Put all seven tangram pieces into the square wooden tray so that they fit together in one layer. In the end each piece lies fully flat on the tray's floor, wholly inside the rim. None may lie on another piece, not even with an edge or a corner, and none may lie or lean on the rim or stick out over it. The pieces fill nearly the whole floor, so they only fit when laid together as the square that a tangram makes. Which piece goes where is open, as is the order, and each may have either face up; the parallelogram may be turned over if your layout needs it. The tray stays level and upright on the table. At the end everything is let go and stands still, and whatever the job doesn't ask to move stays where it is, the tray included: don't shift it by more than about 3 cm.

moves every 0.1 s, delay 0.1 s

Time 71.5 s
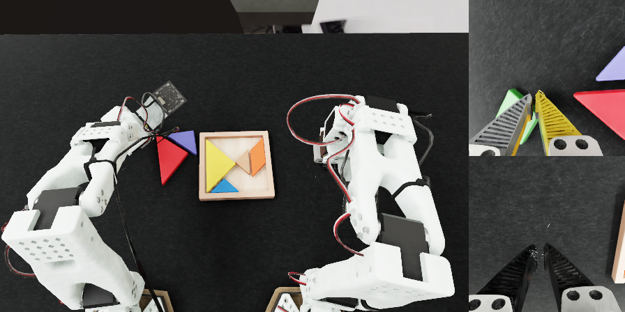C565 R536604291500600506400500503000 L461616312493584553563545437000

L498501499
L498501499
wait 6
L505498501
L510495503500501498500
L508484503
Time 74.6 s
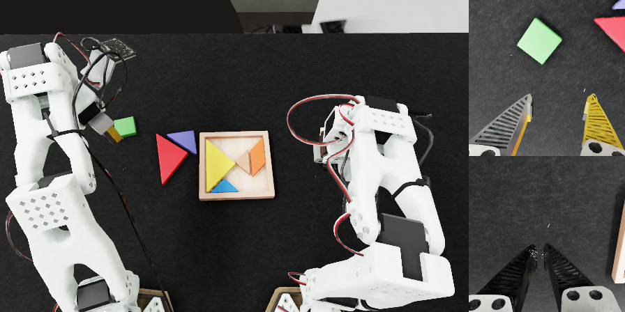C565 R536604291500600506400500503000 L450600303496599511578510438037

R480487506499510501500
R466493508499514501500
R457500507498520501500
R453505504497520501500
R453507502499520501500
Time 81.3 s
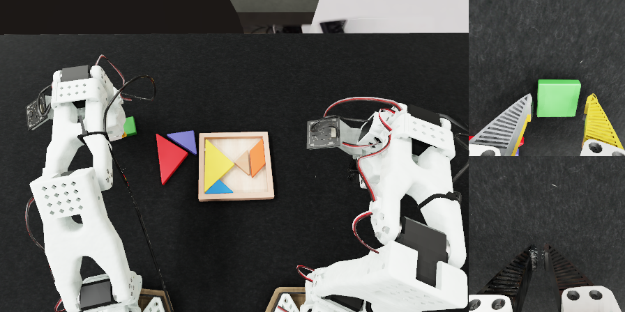C565 R548604290501600505509495599000 L453612312498599511471489595037

hold
hold
L500499501501501500500
L500499502502503501500
L500503501
L500506499499500500500
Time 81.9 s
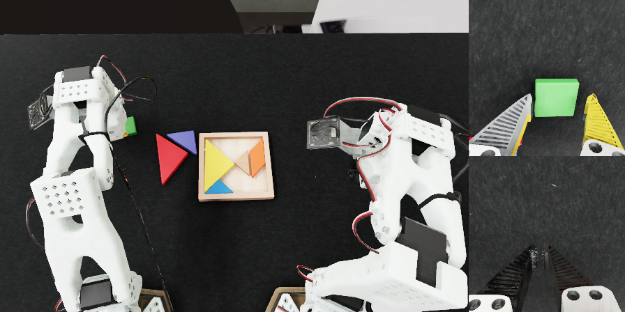C565 R548604290501600505509495599000 L453613313498599512471488595037

L500507498
L500507499
L500506498
L500506497
L501506497497501500500
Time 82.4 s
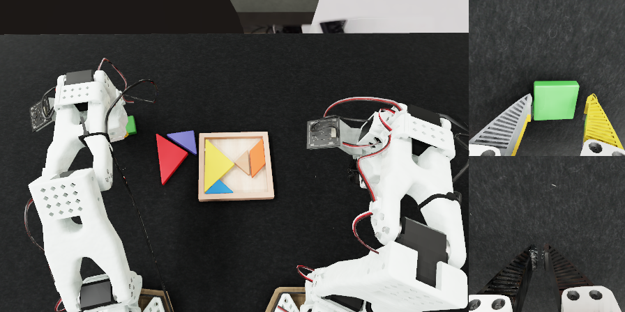C565 R548604290501600505509495599000 L453614313497599514471486595037

L500503498
hold
hold
hold
L500501499499500500484
L500501500500500500484
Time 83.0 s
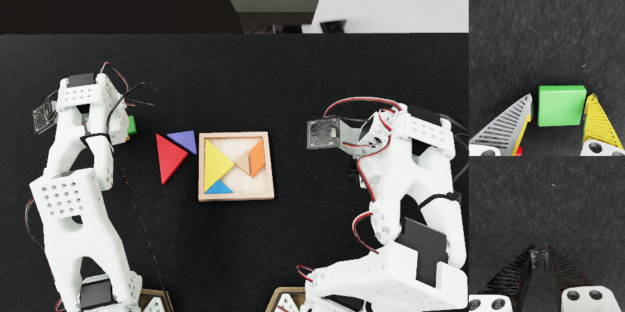C565 R548604290501600505509495599000 L453616312498599512471488595035

L500501500500500500488
L500500500499500500489
L500500500500500500489
hold
hold
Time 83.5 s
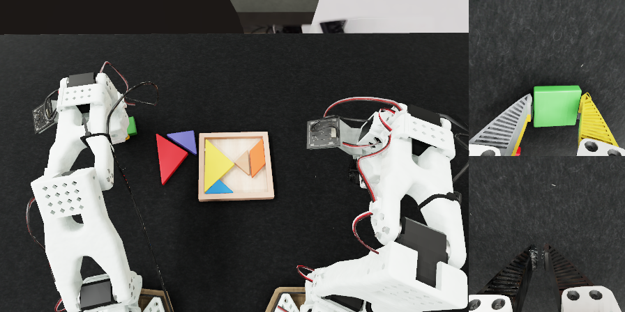C565 R548604290501600505509495599000 L453616313498599512471488595033

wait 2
L500496500
L500493500
L500492501
L500491501
L515487500501507500490
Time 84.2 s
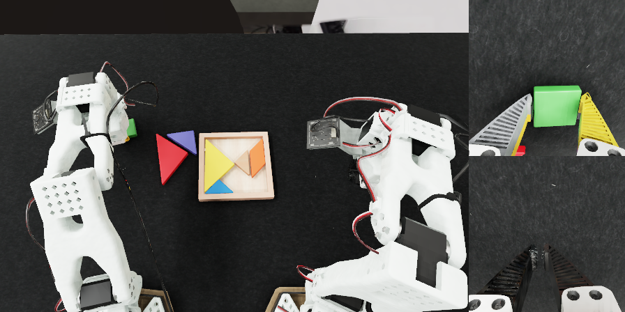C565 R548604290501600505509495599000 L454615312498600510471490595033

L530483498501515501490
L545486493501523501490
L552489490502526501490
L553492485502528501490
L550493481502527501490
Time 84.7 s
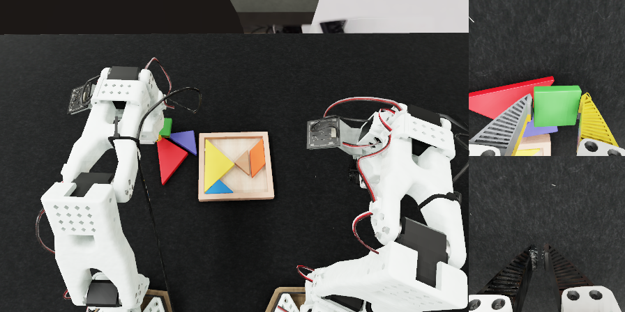C565 R548604290501600505509495599000 L473609308501599511506489599033

L547496477501527501490
L545497474502528501490
L540500470502527500490
L537501467501527500490
L526507474501520500490
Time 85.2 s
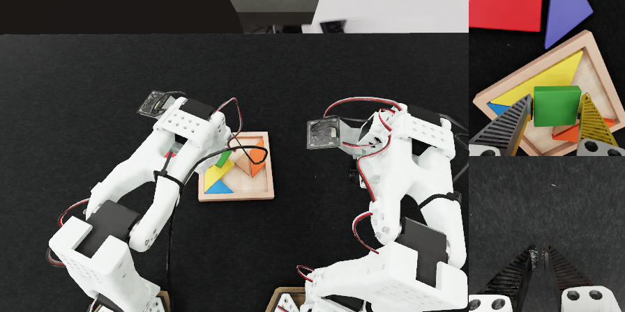C565 R548604290501600505509495599000 L497608294505599510554489583033

L517511484502514500490
L507507493501507500490
L503500499
L501499501
L501499502
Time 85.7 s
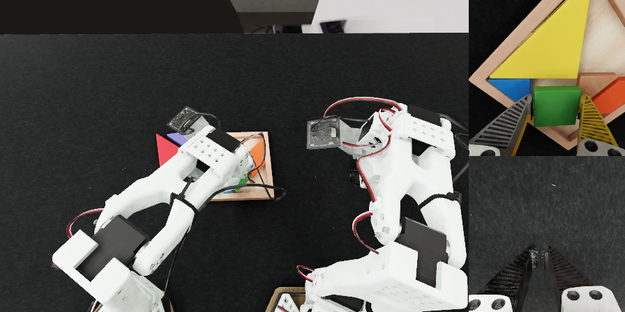C565 R548604290501600505509495599000 L502611288506599510568489572032

L501498502
L501498502
L501498502
L501498501
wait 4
L498502501499498500490
L495504502499496500490
L494505502499495500490
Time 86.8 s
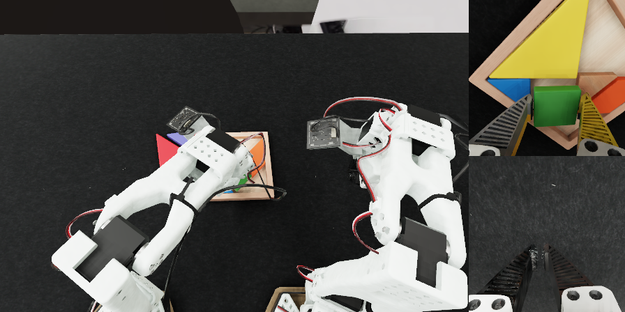C565 R548604290501600505509495599000 L503611288506599511568488572032

L496504501499497501490
L498504500
L498504500
L498503500
L498502499
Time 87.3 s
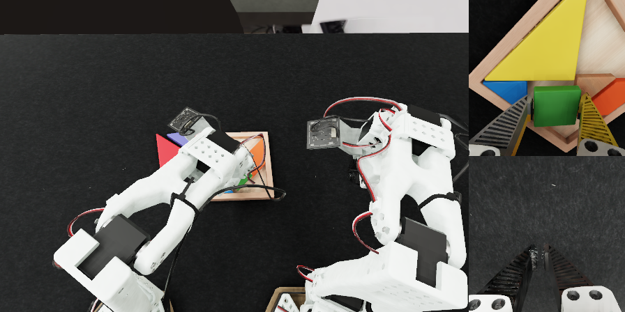C565 R548604290501600505509495599000 L503612289507599511568487572032

L498502500
L498502500
L498501500
hold
hold
hold
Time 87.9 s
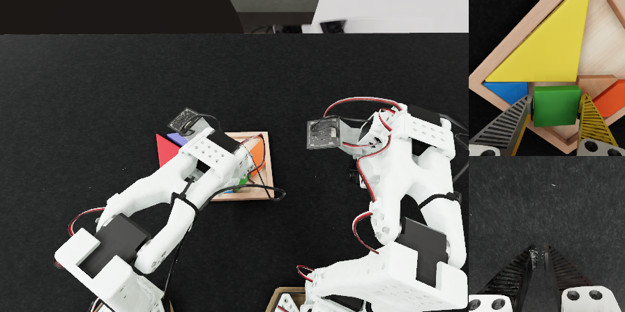C565 R548604290501600505509495599000 L503612288506599511568488572032

hold
hold
L500499500500502500490
L501498500501504500490
L501498500
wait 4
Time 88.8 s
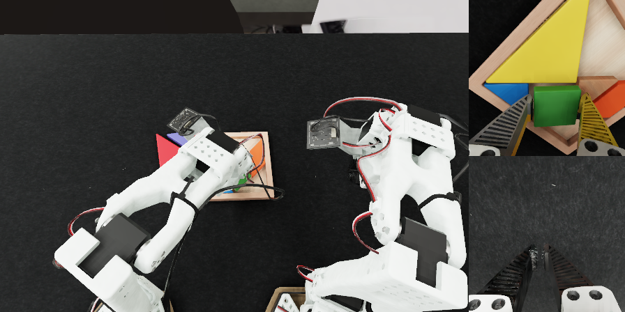C565 R548604290501600505509495599000 L502612289506599511568488572032

hold
L502500499501502500490
L505500497500503500490
L505499497
L502500499
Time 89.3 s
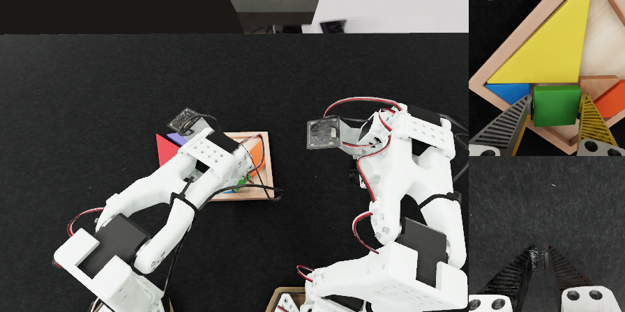C565 R548604290501600505509495599000 L502612288506599510569488572032

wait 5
L501499500501500500514
L501500500500500500506
hold
hold
hold
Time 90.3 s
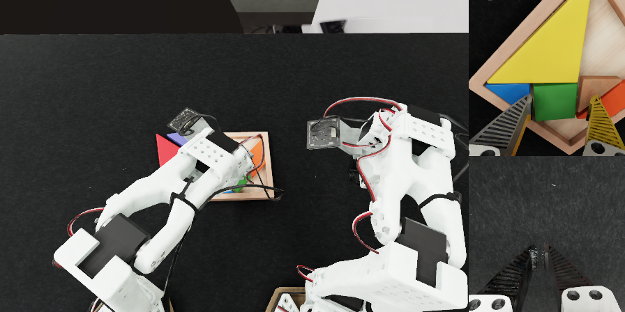C565 R548604290501600505509495599000 L502612288506599510569488572039

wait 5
L500498499
L500496499
L500494500
L500492500
L490489511500500501484
L481487522500501502484
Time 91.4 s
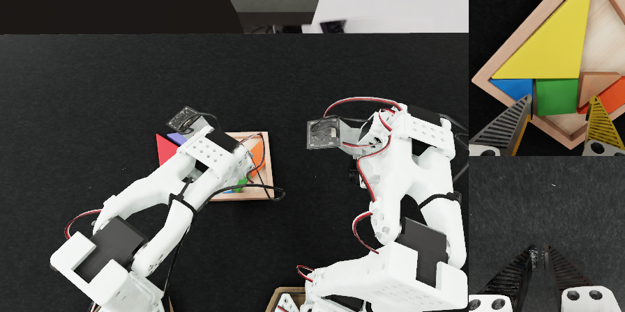C565 R548604290501600505509495599000 L502610288506599510570489570036

L486491517500499501490
L484497517500500501484
L477498523500503502485
L475497524501501502490
L474499521501502502500
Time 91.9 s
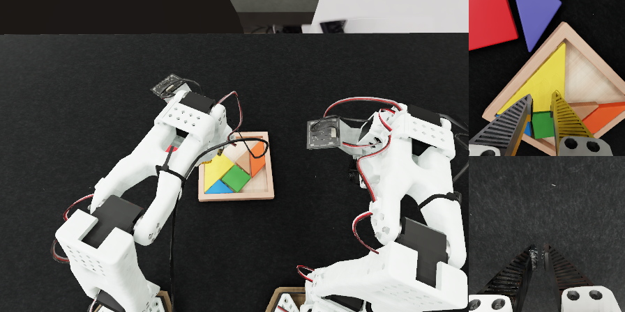C565 R548604290501600505509495599000 L494607298503599510574491566011

L470501521500503502500
L469502520500501502500
L470503517500502502500
L471503514
L474503511500500501500
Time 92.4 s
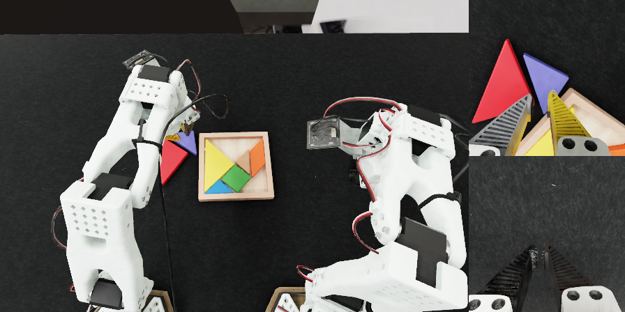C565 R548604290501600505509495599000 L481608307501600509579493561009

L479503509500501501500
L484502507
L487504505500500500500
L488505504
L489505503501499500500
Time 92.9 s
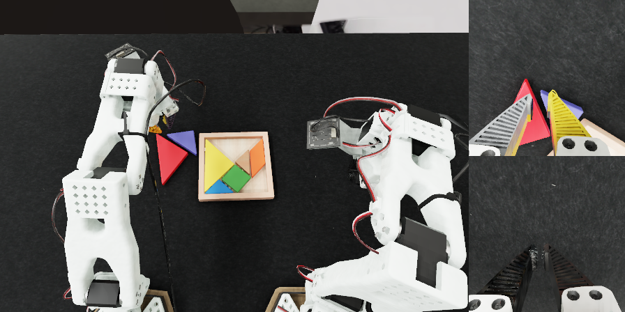C565 R548604290501600505509495599000 L473610311500600509581495558009

L491504504
L491504503500500500500
L490504503
L490504504502499500500
L493503501
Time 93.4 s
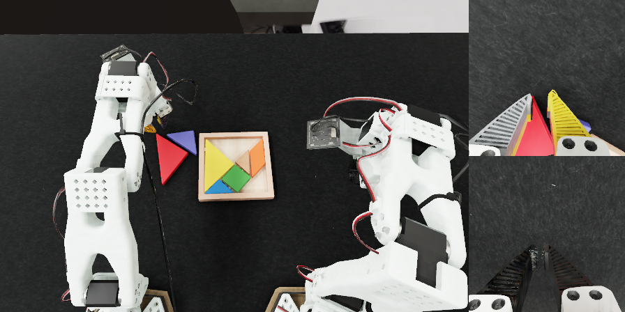C565 R548604290501600505509495599000 L470612313500599510582494557009

L495501501
L495500501
L496500500
L496500500
L496500500
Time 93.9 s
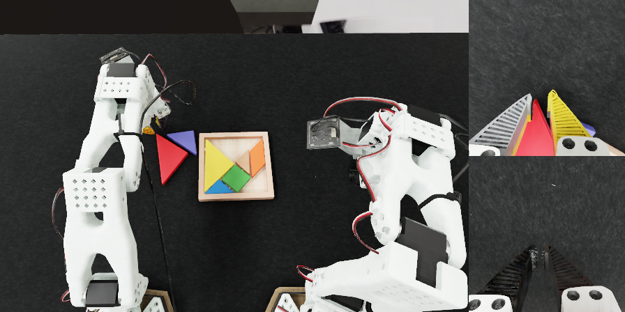C565 R548604290501600505509494599000 L470613312499600510582495558009

L497499500
L498499500
hold
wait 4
L500503499499500500500
L500506498498501500500
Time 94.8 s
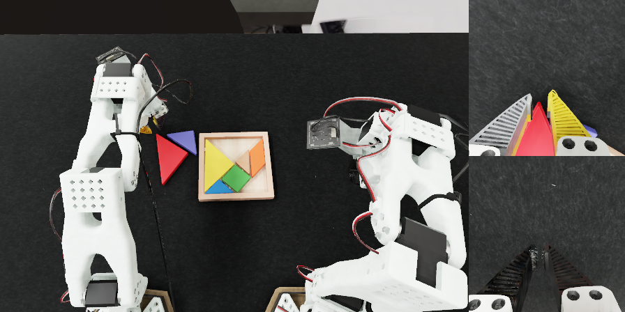C565 R548604290501600505509494599000 L469613312499599510581495558009

L500509498
L500510499
L500507499
L500503500
L507499497499500500500
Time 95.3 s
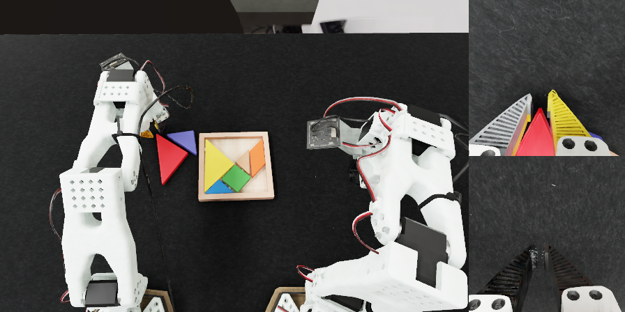C565 R548604290501600505509494599000 L469616312499600509581495558009

L512497494
L511499495498500500500
L507500493497500500500
L505500492498501500500
L505501491497501500500
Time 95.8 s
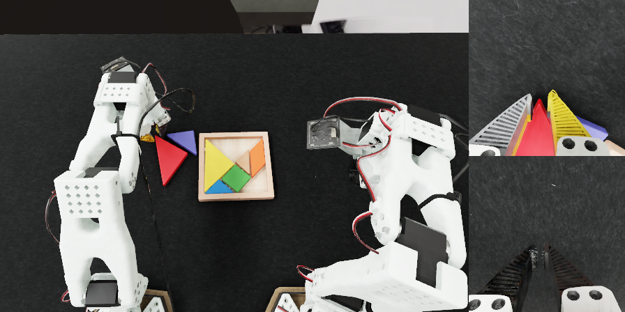C565 R548604290501600505509494599000 L470615309500600506581497558009

L504501495
L505501495498500500500
L505500494
L505501492498501500500
L505501493497501500500
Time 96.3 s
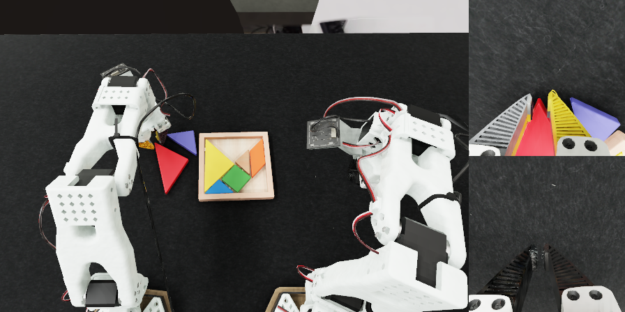C565 R548604290501600505509494599000 L470615306500600502581499559009

L505501496
L504500498
L504501499
L504501499
L504500499
L504500499
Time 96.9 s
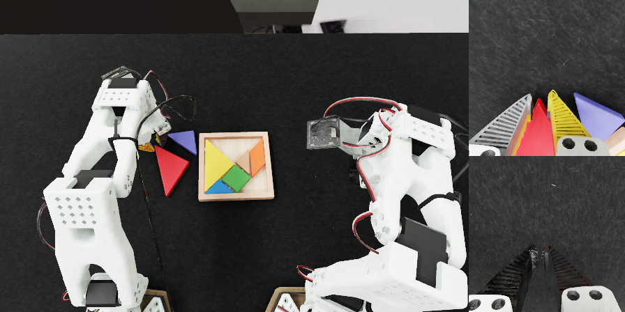C565 R548604290501600505509494599000 L470615305500600501581500558009

L502500500
hold
hold
R492494504499505501500
R484487508499510501500
R472492511499516502500
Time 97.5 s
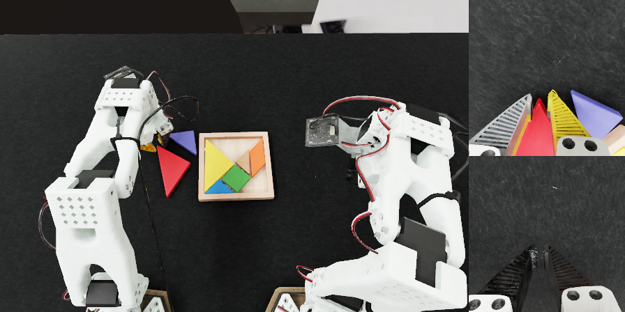C565 R547603291500600504514496599000 L471615305500600501581500558009

R465500512498520502500
R461506510498519502500
R460509508499520501500
R460513502497520501500
R460518495495520500500
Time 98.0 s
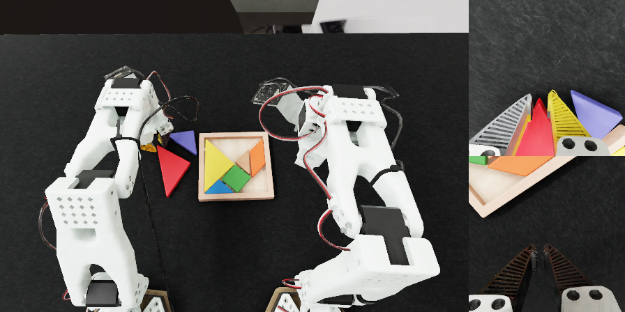C565 R529604295499600502551499586000 L471615305500600501581500558009

R469520495496514500500
R479521496498508499500
R490513496498505499500
R497505497
R499502499
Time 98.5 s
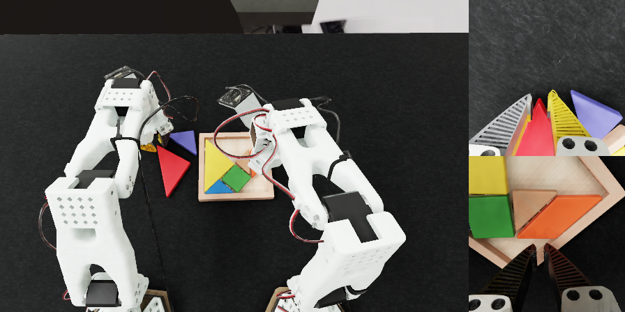C565 R517611295499600501567500574000 L471615305500600501581500558009

R499501499
hold
hold
R499503499
R499504499
R499506499
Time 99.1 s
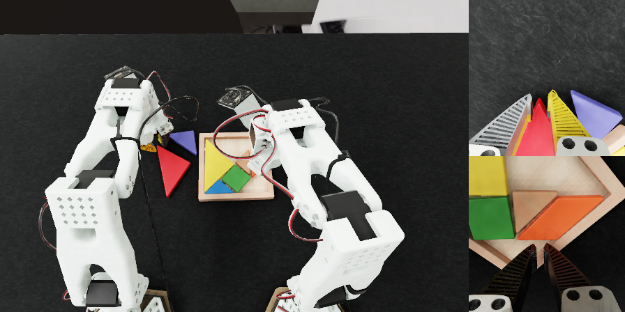C565 R517612295499600500567501574000 L471615305500600501581500558009

R500508499
R500506499
R500503499
R498500502
R496499505
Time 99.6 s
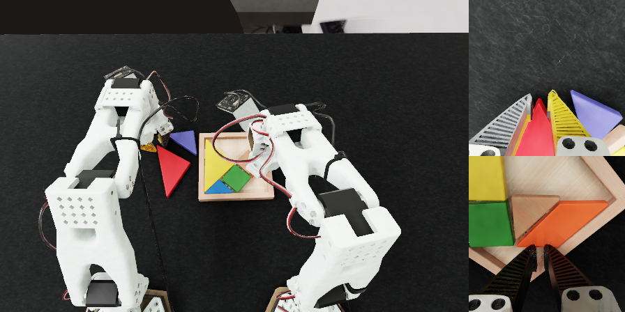C565 R517614295499600500567501574000 L471615305500600501581500558009

R498500503
hold
R495500492
R490500485
R492499489
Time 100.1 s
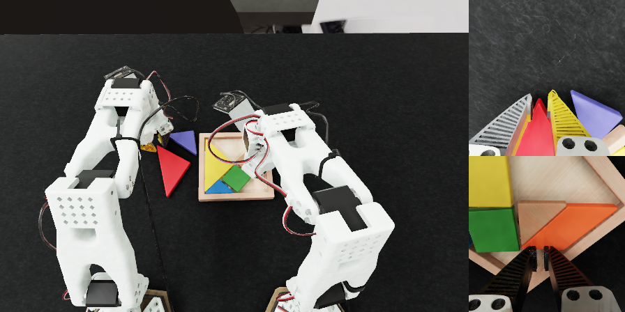C565 R515614293499600498568502573000 L471615305500600501581500558009

R494499492502499500500
R493499491
R493499492
R495499494
R497499497
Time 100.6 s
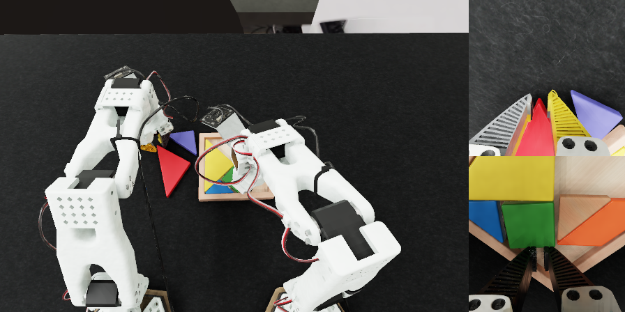C565 R511614288499600499567501574000 L471615305500600501581500558009

R496498501
R495498504
R496499503500500500500
R498499502
hold
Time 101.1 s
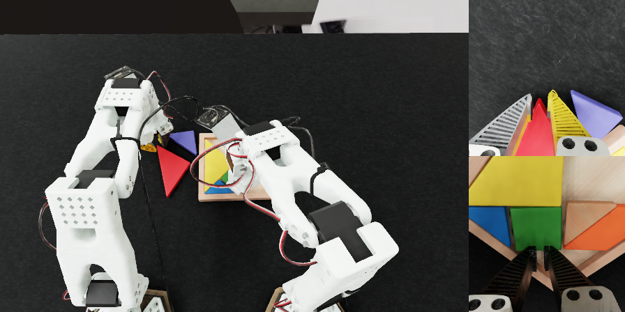C565 R510614289499600500567501574000 L471615305500600501581500558009

R503500499
R506501498
R504500499
R502499500
R501499501
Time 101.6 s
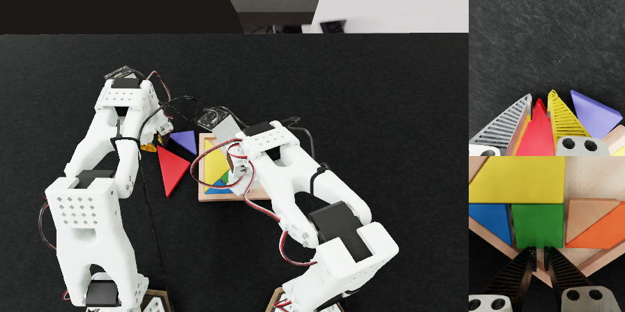C565 R510614288500600499567501574000 L471615305500600501581500558009

R502499501
R502499501
hold
hold
hold
hold
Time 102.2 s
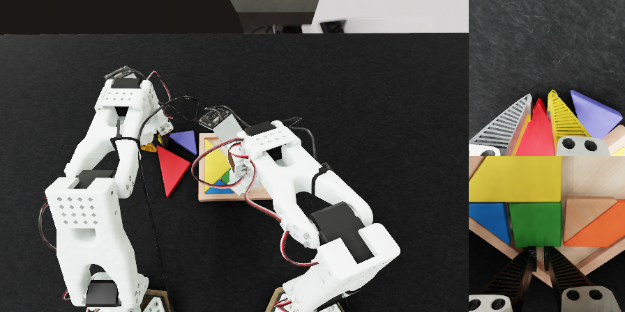C565 R510614288499600499568501574000 L471615305500600501581500558009

hold
R500497501 L496500501
R499495501 L491499503498500500500
R499493502 L492494503499499500500
R500492500 L497490503502500500500
R511484505501506501500 L506489502501494500514
R522478508502513501500 L515488503500487500514
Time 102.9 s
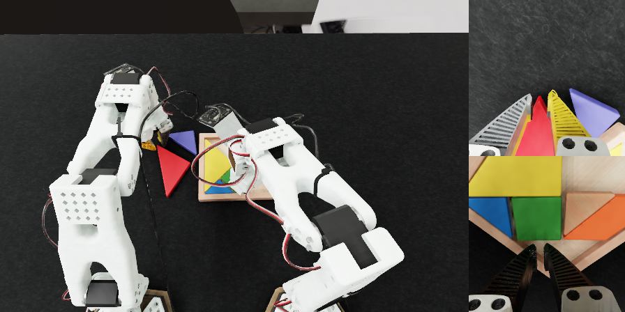C565 R511612288500600498569502572000 L471614305500600499580501559011

R535479510503520501500 L519491503499481500524
R543483509502524501500 L524494503499479500517
R548487505502526500500 L517502503500484500510
R548490501502526500500 L511508503501491500500
R548492495502526500500 L505507501500495500500
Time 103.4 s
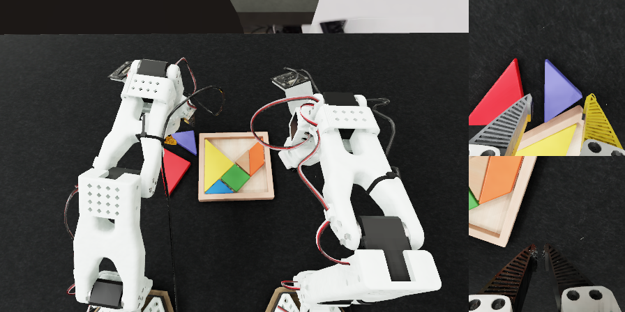C565 R532603292499600502592500540000 L480611306499600498558502582036

R548495490502526500500 L502502500
R535505490501520500500
R522515491499513500500
R511510496499506500500
R503504496
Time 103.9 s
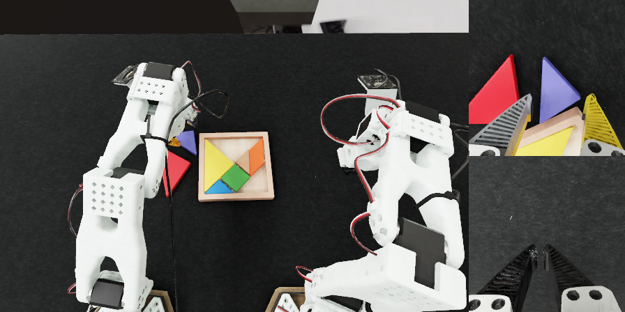C565 R550604289501600506600499506000 L481612306499600498556502583036

R500501499
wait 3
L497499502502500500500
L494500503
L494504501
L497506500
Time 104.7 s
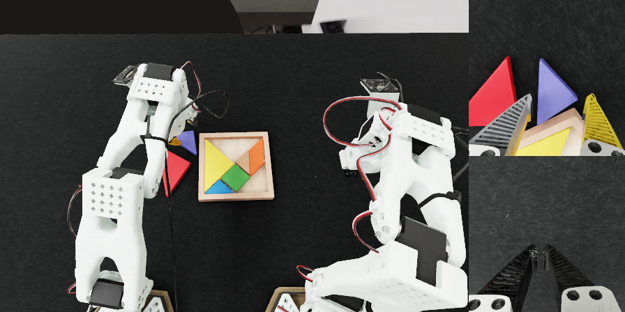C565 R550604288501600506600499505000 L481612307500600500556500583036

L498507499
L498508498
L498508498
L498505499
L498503499
